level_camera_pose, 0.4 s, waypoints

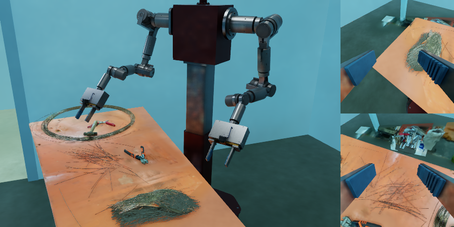R -453 594 1561, -43 71 -56, -77 4 64, 74. L 189 618 1147, -44 65 -62, -82 0 57, 74. Base. Head -33 57. Camera 839, 0 34 94, 100 0 0
R387649640457571444423504564074 L547654537456565438418500557074 B500500500 E500500

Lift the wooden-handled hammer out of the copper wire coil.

R364671681459587472474518595074 L547654537457565438418500557074 E501500
